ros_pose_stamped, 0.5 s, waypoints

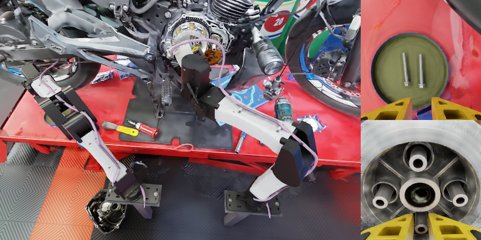R 378 37 400, 100 0 -1, 1 -87 50, 11. L 337 635 115, 30 38 -87, 78 -62 0, 16. Camera -197 41 856, 55 3 -84, 8 -100 1
right_pose: {position: {x: 0.3783, y: 0.0365, z: 0.4005}, orientation: {x: 0.686, y: 0.186, z: 0.680, w: 0.181}}
right_gripper: {position: 0.0113}
left_pose: {position: {x: 0.3372, y: 0.6353, z: 0.1151}, orientation: {x: -0.871, y: -0.422, z: -0.225, w: 0.109}}
left_gripper: {position: 0.0158}

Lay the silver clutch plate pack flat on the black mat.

right_pose: {position: {x: 0.2848, y: 0.0232, z: 0.3855}, orientation: {x: 0.705, y: 0.265, z: 0.631, w: 0.187}}
right_gripper: {position: 0.0000}
left_pose: {position: {x: 0.3371, y: 0.6352, z: 0.1101}, orientation: {x: -0.872, y: -0.423, z: -0.221, w: 0.109}}
left_gripper: {position: 0.0165}
